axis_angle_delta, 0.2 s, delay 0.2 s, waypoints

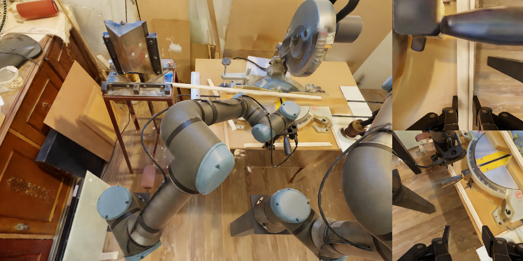R 268 -609 285, 16 38 -91, 92 -39 0, 49. L 328 -319 15, 0 0 -100, -100 -4 0, 23. Camera -144 33 978, 49 -1 -87, 1 -100 2

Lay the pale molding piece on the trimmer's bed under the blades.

right position: 0.0 0.0 0.0; gripper: 4.8
left position: 0.1 0.0 0.0; rotation: -0.43 -0.32 0.84 0.6; gripper: 0.0
